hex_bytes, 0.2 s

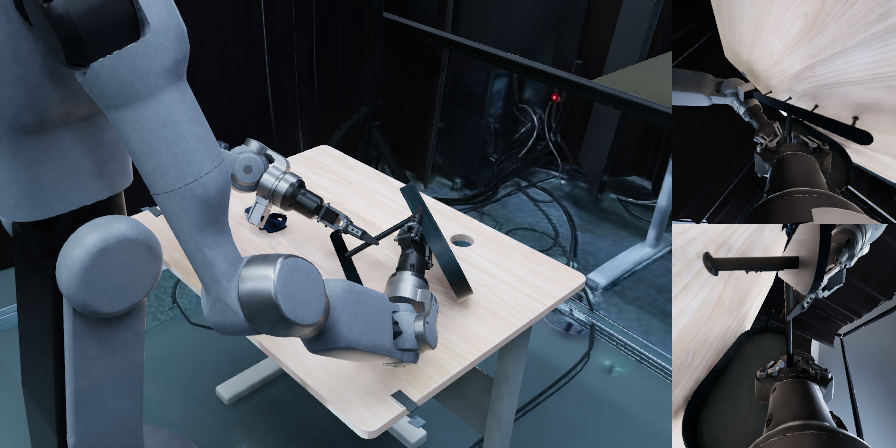R 157 678 1111, 21 -20 96, -44 -89 -9, 15. L 69 730 1093, 84 30 -44, 18 62 76, 12. Camera 816, 0 53 85, 100 0 0

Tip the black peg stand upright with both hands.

7CA88D818800800800FFF79D79D7CC800800800FFF
